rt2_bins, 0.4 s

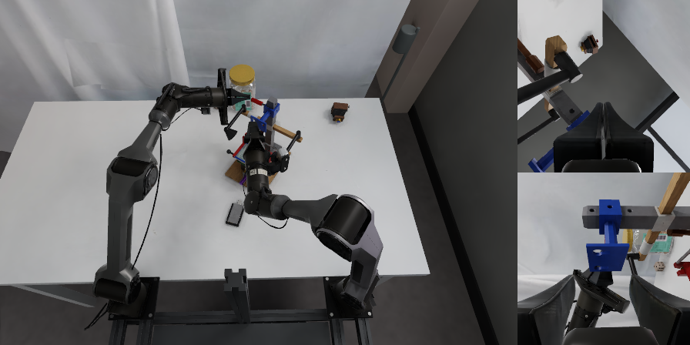R 400 -34 240, 100 7 1, 1 1 -100, 55. L 543 -6 231, 32 -89 -31, 74 3 67, 0. Camera -142 -38 951, 50 -1 -87, -1 -100 1

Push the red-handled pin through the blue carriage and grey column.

0 128 128 128 128 128 128 111 124 123 126 125 129 128 255
